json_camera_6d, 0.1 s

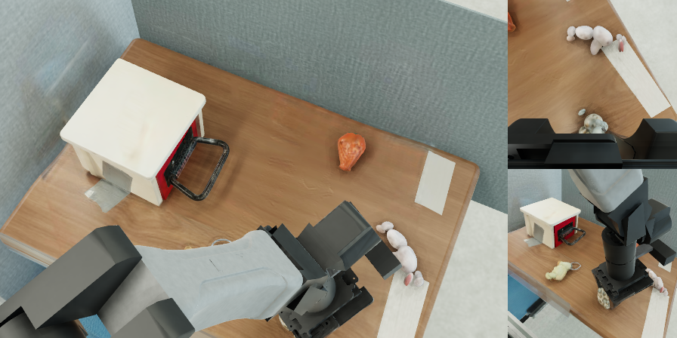R 57 193 835, 27 30 92, 55 73 -40, 51. Camera 846, 0 -47 -88
{"arm": {"position": [0.057, 0.193, 0.835], "rotation": [0.788, -0.614, -0.034, 0.552, 0.731, -0.401], "gripper": 0.051}}

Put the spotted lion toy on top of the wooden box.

{"arm": {"position": [0.057, 0.192, 0.834], "rotation": [0.785, -0.618, -0.040, 0.552, 0.729, -0.405], "gripper": 0.043}}
